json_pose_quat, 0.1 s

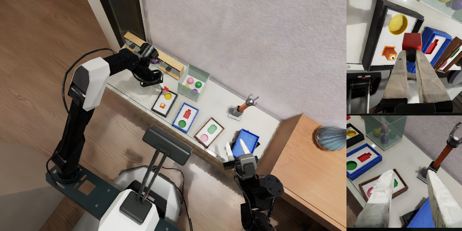R 369 -195 236, 75 59 -32, 66 -73 20, 41. L 467 187 114, 15 -47 -87, 43 -76 49, 13. Camera 203 -33 888, 22 13 -97, 50 -87 0
{"right": {"position": [0.369, -0.195, 0.236], "rotation": [0.131, -0.735, -0.345, -0.569], "gripper": 0.041}, "left": {"position": [0.467, 0.187, 0.114], "rotation": [0.257, 0.937, 0.236, 0.016], "gripper": 0.013}}

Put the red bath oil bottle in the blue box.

{"right": {"position": [0.390, -0.138, 0.198], "rotation": [0.166, -0.685, -0.415, -0.576], "gripper": 0.040}, "left": {"position": [0.444, 0.127, 0.113], "rotation": [0.321, 0.889, 0.304, -0.119], "gripper": 0.000}}
